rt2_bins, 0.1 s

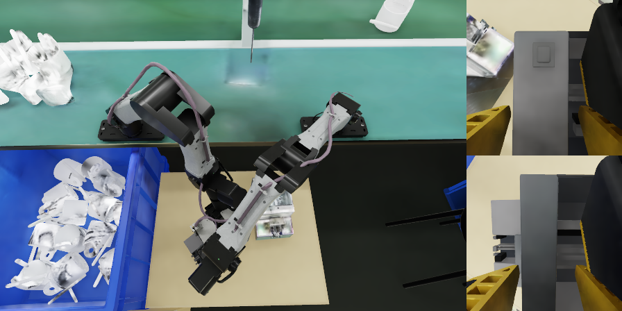R -319 62 -154, 28 20 -94, 61 -79 2, 56. L -244 11 -150, -36 -28 -89, -61 80 0, 67. Camera -447 11 691, 46 -1 -89, -2 -100 0

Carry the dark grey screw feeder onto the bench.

0 128 128 128 128 128 128 114 128 128 128 128 128 128 84
